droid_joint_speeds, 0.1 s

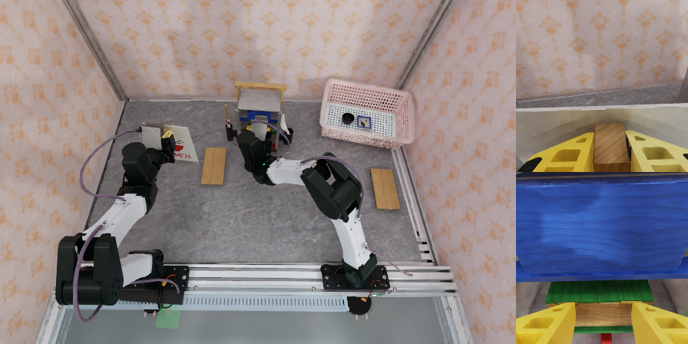R joints 44 122 76 26 48 17, 476 -9 140, 97 -9 -24, -10 -99 -2, 37. L joints 3 67 30 29 7 1, 386 281 230, 98 -13 -15, -13 -99 0, 18. Camera -165 -1 939, 50 -1 -86, 0 -100 1

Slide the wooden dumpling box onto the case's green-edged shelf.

[-0.02, 0.04, 0.09, -0.07, 0.00, 0.01, 0.61, 0.00, 0.00, 0.00, 0.00, 0.00, 0.00, 1.00]
